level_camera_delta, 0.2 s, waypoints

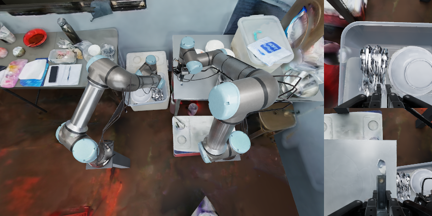R 132 981 650, 0 100 -1, -100 0 1, 18. L -84 1261 768, 0 100 0, -99 0 -15, 11. Camera 1076, -1 92 38, 100 1 0

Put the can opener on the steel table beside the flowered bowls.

R498501509500500500483 L500500500500500500501
